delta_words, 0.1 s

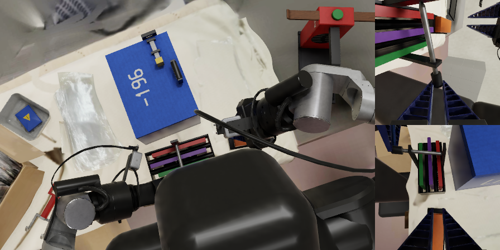R 109 963 142, -52 84 -14, -26 0 96, 18. L -4 989 8, 87 44 23, 43 -90 12, 19. Camera 1110, 0 99 17, 100 0 0

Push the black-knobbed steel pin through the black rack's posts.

R right 0 close 1 L left 3 down 4 away 3 tipaway 0 close 15
